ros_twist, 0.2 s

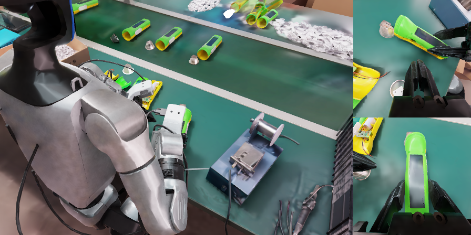R 216 -122 35, 66 20 -72, 29 -96 0, 41. L 219 -36 53, 31 -66 -69, -74 -62 25, 0. Camera -180 -361 629, 57 35 -74, 52 -85 0

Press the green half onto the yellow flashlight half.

right_twist: {linear: {x: 0.000, y: 0.002, z: 0.002}, angular: {x: 0.00, y: 0.00, z: 0.00}}
right_gripper: {position: 0.000}
left_twist: {linear: {x: 0.001, y: -0.002, z: -0.001}, angular: {x: 0.00, y: 0.00, z: 0.00}}
left_gripper: {position: 0.000}
